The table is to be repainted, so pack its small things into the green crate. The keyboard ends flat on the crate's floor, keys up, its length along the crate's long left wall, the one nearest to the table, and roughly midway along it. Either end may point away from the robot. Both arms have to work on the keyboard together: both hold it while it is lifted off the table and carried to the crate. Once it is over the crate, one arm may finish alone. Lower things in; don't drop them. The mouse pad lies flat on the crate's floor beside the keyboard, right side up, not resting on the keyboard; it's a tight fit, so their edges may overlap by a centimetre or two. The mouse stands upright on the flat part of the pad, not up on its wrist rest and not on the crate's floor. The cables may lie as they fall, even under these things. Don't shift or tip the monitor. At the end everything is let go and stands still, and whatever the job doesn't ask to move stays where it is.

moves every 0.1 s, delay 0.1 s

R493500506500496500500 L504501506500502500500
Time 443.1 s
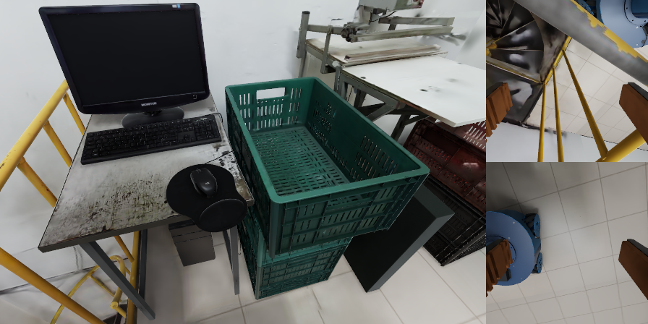C542 R619576256500600508600500500068 L377576258502598480573485433068 E500542

R485501512500492499500 L508502509500504500500
R470503525500484498490 L517503521501508500500
R457504536499477498490 L525504533502512501500
R452504540499474498489 L530505539502513501500
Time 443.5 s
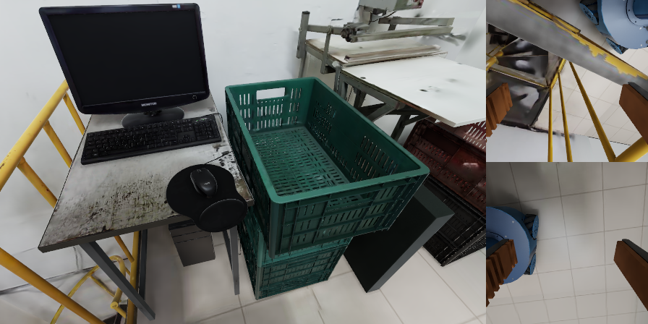C542 R609577265500600509598498519061 L382576266500598482567487427068 E500542

R450504541500473497491 L532506541502514501500
R449504541500473497489 L532506542502515501500
R449505541500473497491 L532506542502515501500
R449505541500473497489 L532506542502515501500
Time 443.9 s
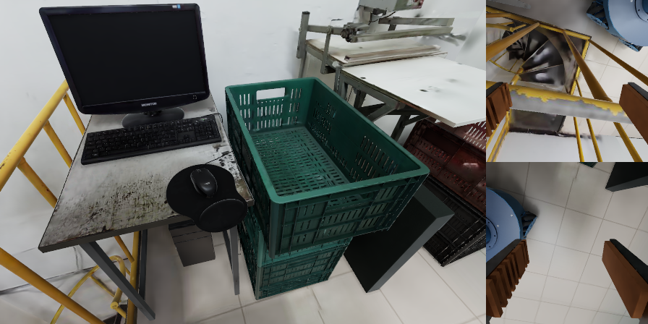C542 R585578286500599510579494561045 L398578287495599488547492412068 E500542

R449504541500474497491 L533506542502515501500
R449505541500474497490 L532506541502514501495
R448505541500473497491 L533506541502514501495
R449505542500474497489 L534506542502515501500
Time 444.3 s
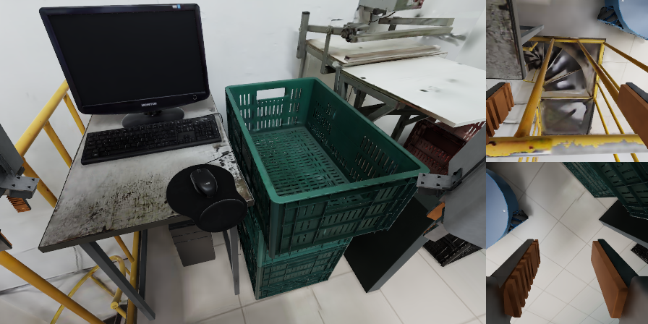C542 R566579303500599511551491585032 L410580304492599493529496404065 E500542

R450506540500474497491 L533506541502515501500
R450506539500475497490 L531506539502513501500
R451505537500476497492 L528506535502512501500
R464504526499483498494 L520505524501508500500
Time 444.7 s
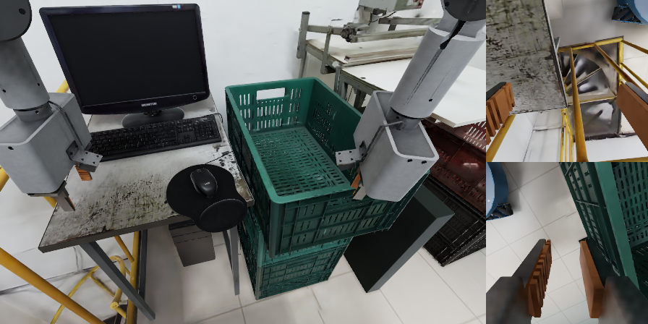C542 R545581322500599512513488598017 L424582322490599500507500400064 E500542

R476504514499490499500 L513504514500504500500
R489502505499495499500 L506502505
R496501500 L502502499
L499501498
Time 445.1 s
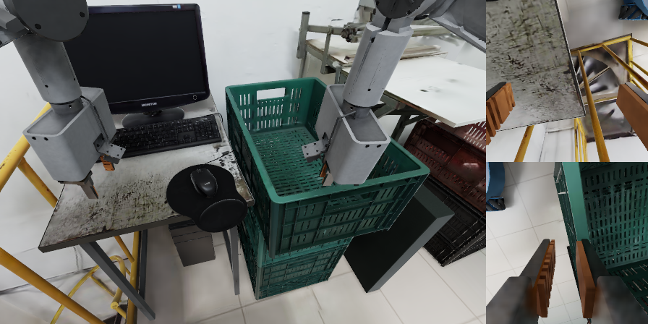C542 R536582328500599512498488599013 L429582328489599502501502400064 E500542

L499501499
hold
L500502498
L500501499
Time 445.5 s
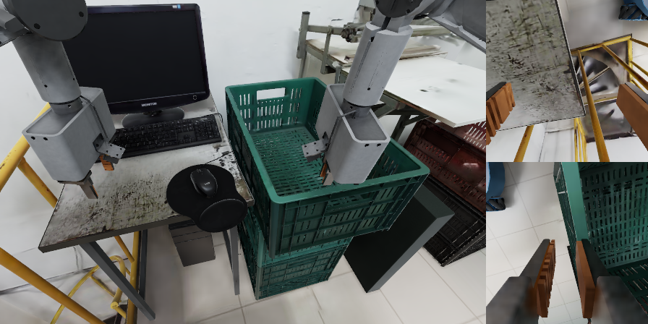C542 R536582328500599511499489599013 L429583328489599502501502400064 E500542

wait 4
B505501501
B510501503
B515501505
B518502506
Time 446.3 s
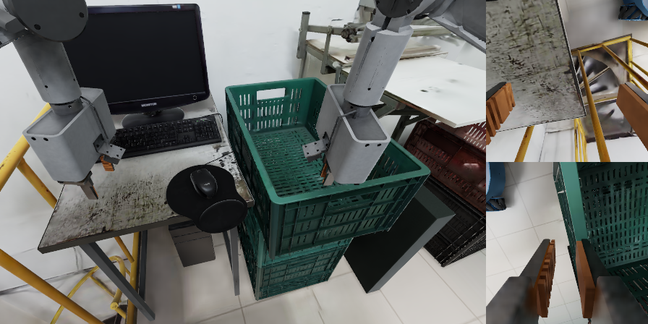C542 R536582328500599511499489599013 L429583328490599501501501400064 E500542

B519502507
B518503507
B518503507
B518503507
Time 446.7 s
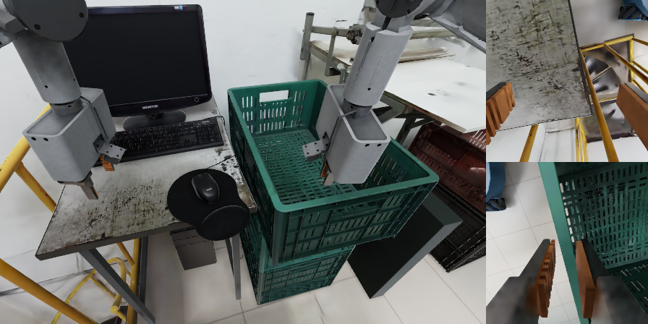C542 R536582328500599511499489599013 L429583328490599501501501400064 E500542

B518502507
B518502507
B518502507
B518502507
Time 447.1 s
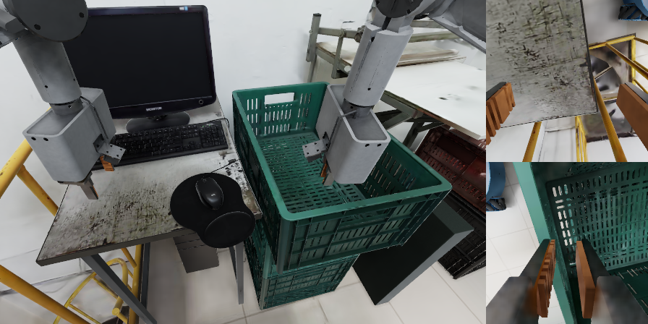C542 R536582328500599511499489599013 L429583328490599501501501400064 E500542

B518503507
B519503507
B519503507
B519502507
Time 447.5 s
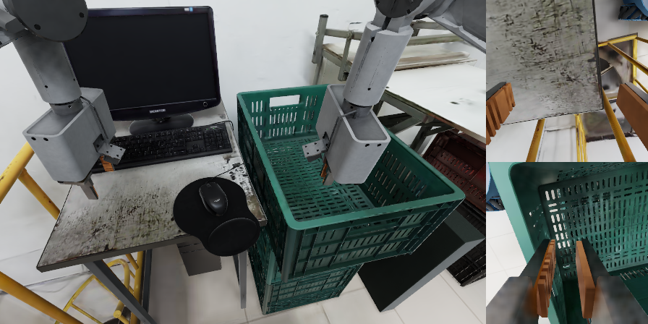C542 R536582328500599511499489599013 L429583328490599501501501400064 E500542

B518502507
B518502507
B518503507
B518503507
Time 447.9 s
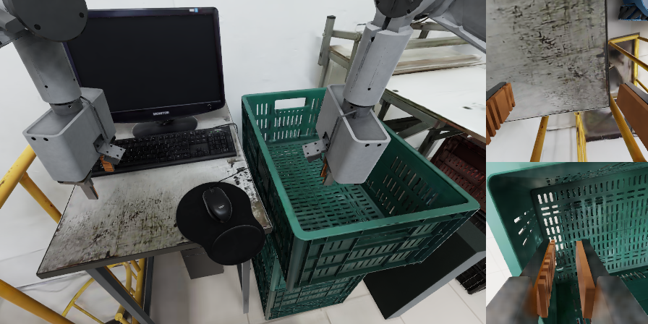C542 R536582328500599511499489599013 L429583328490599501501501400064 E500542

B518503507
B518502507
B518502507
B518502507
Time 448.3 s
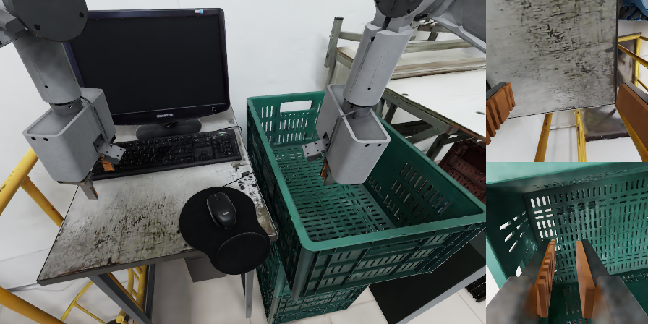C542 R536582328500599511499489599013 L429583328490599501501501400064 E500542

B519502507
B519503508
B519503508
B518503507
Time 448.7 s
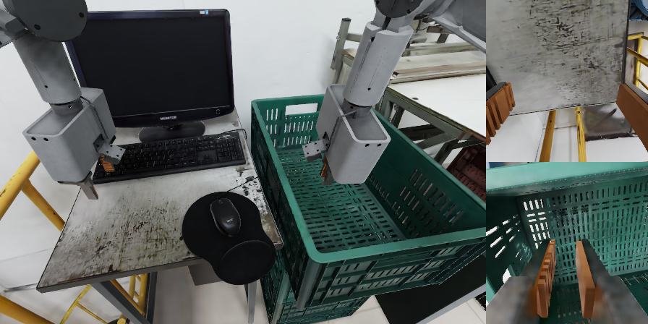C542 R536582328500599511499489599013 L429583328490599501501501400064 E500542

B518502507
B518502507
B518502507
B518502507
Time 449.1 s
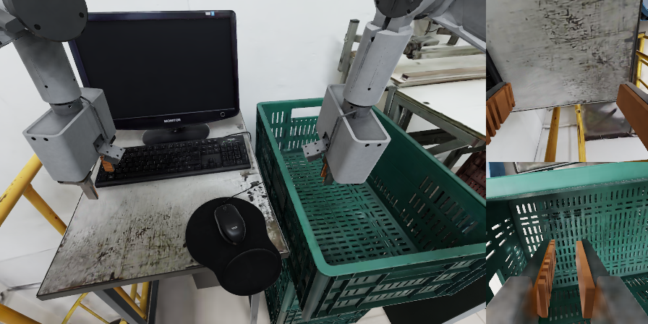C542 R536582328500599511499489599013 L429583328490599501501501400064 E500542

B518503507
B518503507
B518503507
B519502507
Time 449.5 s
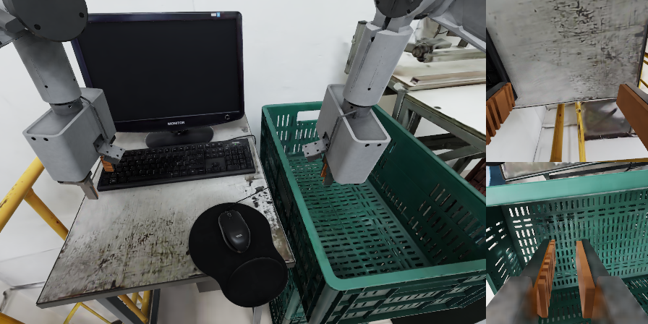C542 R536582328500599511499489599013 L429583328490599501501501400064 E500542

B519502507
B519502507
B518502507
B518503507
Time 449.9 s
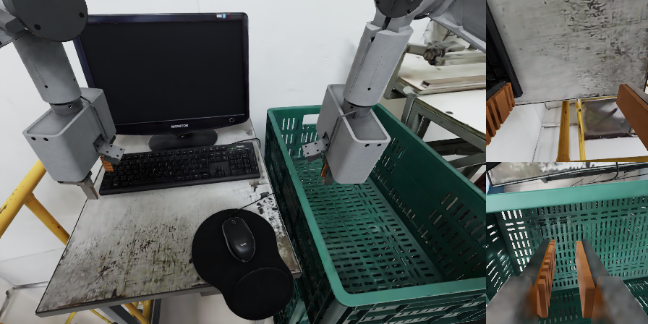C542 R536582328500599511499489599013 L429583328490599501501501400064 E500542

B518503507
B518503507
B519502507
B519502508
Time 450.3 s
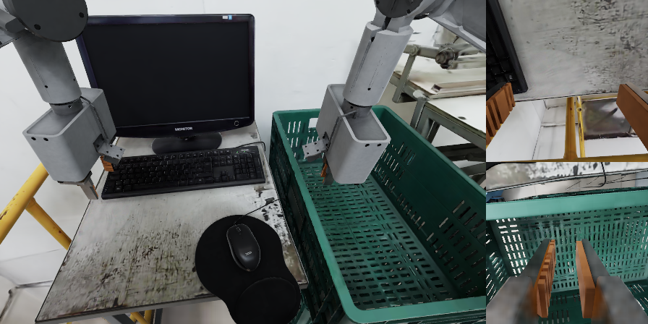C542 R536582328500599511499489599013 L429583328490599501501501400064 E500542

B519502507
B518502507
B518503507
B518503507
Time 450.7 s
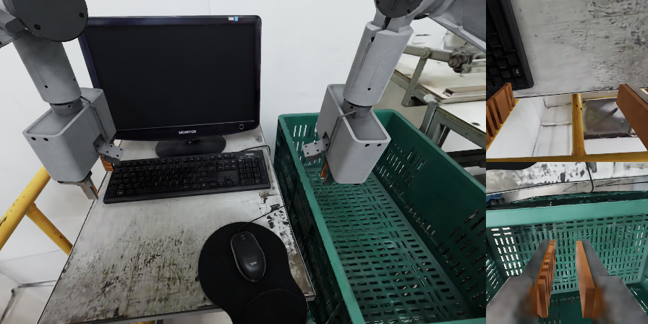C542 R536582328500599511499489599013 L429583328490599501501501400064 E500542

B518503507
B518502507
B518502507
B518502507
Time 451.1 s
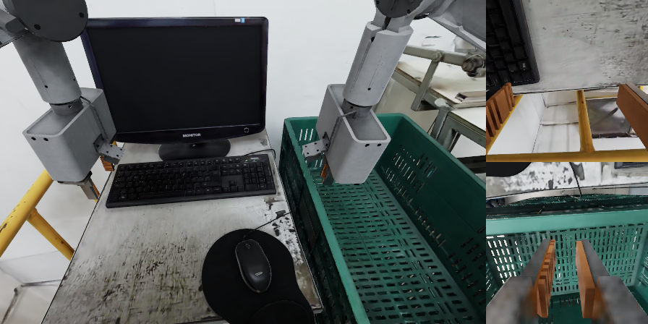C542 R536582328500599511499489599013 L429583328490599501501501400064 E500542

B519502507
B519502507
B519502507
B518503507
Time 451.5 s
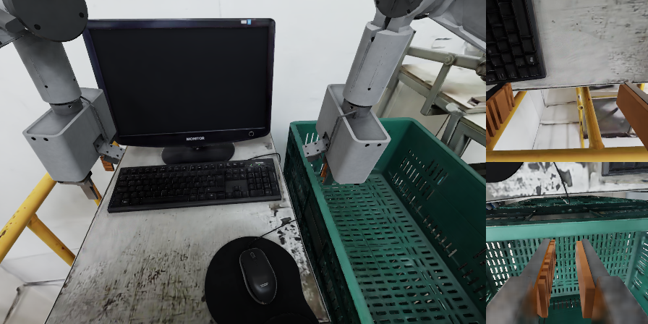C542 R536582328500599511499489599013 L429583328490599501501501400064 E500542

B518503507
B518503507
B518502507
B519502507
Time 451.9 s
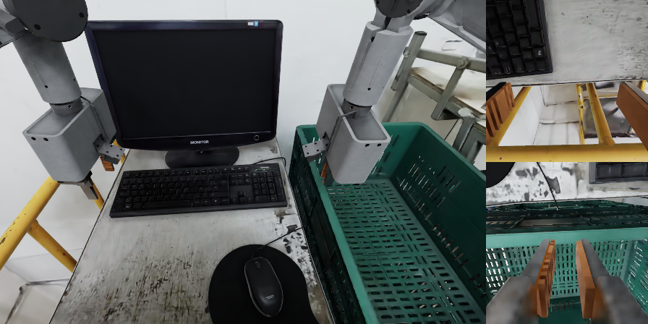C542 R536582328500599511499489599013 L429583328490599501501501400064 E500542

B519502507
B519502508
B519503507
B518503507
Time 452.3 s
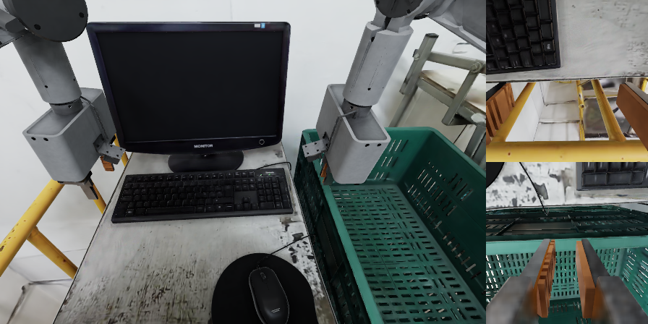C542 R536582328500599511499489599013 L429583328490599501501501400064 E500542

B518503507
B518502507
B518502507
B518502507
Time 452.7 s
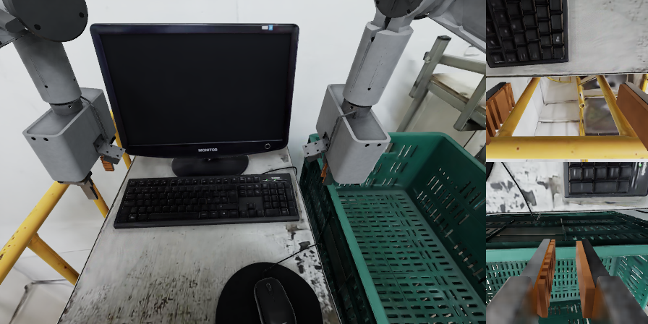C542 R536582328500599511499489599013 L429583328490599501501501400064 E500542

B518502507
B518502507
B519502507
B519502507
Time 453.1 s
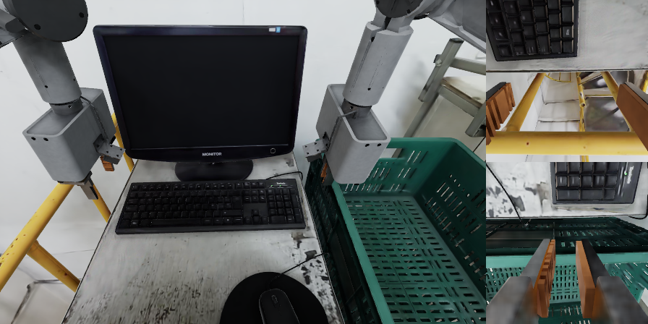C542 R536582328500599511499489599013 L429583328490599501501501400064 E500542

B519503507
B519503507
B513502505
B508501503
